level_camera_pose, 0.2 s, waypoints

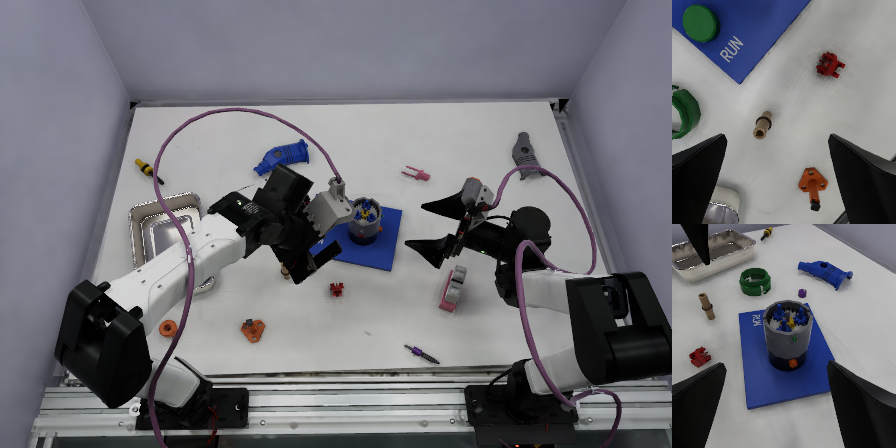R 168 811 464, -91 1 42, 42 0 91, 85. L -61 831 413, 41 86 30, 51 5 -86, 86. Camera 969, 0 87 50, 100 -1 0
R542703366409501542542500591085 L485708353541586530551505414086

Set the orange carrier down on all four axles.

R542703366409501542542500591086 L477712343547587515532499405086
